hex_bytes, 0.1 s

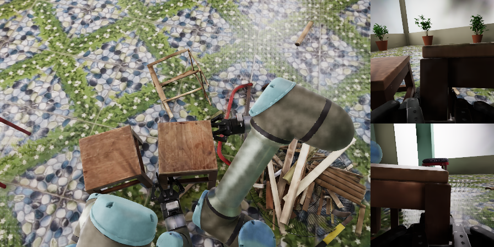R 91 991 404, -99 11 -11, -10 6 99, 32. L -91 963 196, -29 15 95, 96 10 27, 39. Camera 1187, 0 91 40, 100 0 0

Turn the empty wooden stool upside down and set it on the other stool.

82780680F7FC7FB831FFC8467E78038037CD7FBFF6
